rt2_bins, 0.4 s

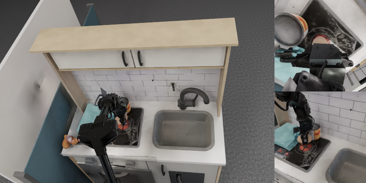R 326 68 112, 2 -1 -100, -75 -66 0, 30. Camera -189 -227 984, 59 22 -78, 13 -98 -17

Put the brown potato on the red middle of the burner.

0 127 126 116 129 127 127 209
